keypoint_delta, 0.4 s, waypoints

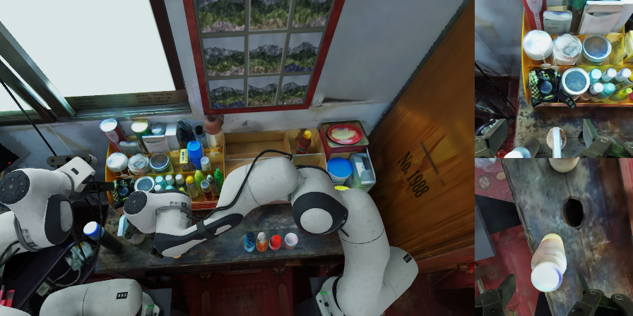R -273 1009 289, 3 100 0, 20 0 98, 74. L -477 792 406, -2 89 45, 100 -1 7, 88. Camera 1179, -1 83 55, 100 2 0

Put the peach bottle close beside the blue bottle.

R493509502505499542488500459
